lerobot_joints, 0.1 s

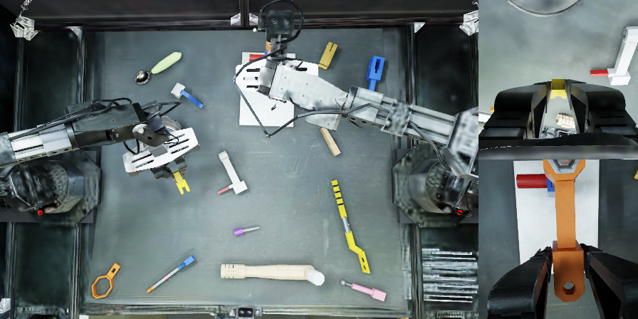R joints -21 16 -6 -21 73 75, 232 -62 167, 37 -1 -93, -1 -100 1, 22. L joints 21 -3 29 -24 66 -83, 29 153 118, -35 -11 -93, 38 -92 -4, 13. Camera 1 -7 855, 8 2 -100, 0 -100 -2
{"right_j1.pos": -21.4, "right_j2.pos": 16.1, "right_j3.pos": -6.1, "right_j4.pos": -20.8, "right_j5.pos": 73.0, "right_j6.pos": 74.7, "right_grip.pos": 35, "left_j1.pos": 21.2, "left_j2.pos": -3.3, "left_j3.pos": 29.1, "left_j4.pos": -23.7, "left_j5.pos": 65.9, "left_j6.pos": -82.6, "left_grip.pos": 21}

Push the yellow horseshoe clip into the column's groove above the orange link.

{"right_j1.pos": -21.3, "right_j2.pos": 16.2, "right_j3.pos": -6.2, "right_j4.pos": -20.9, "right_j5.pos": 73.1, "right_j6.pos": 74.7, "right_grip.pos": 0, "left_j1.pos": 24.5, "left_j2.pos": -4.2, "left_j3.pos": 26.0, "left_j4.pos": -23.2, "left_j5.pos": 63.2, "left_j6.pos": -91.1, "left_grip.pos": 0}
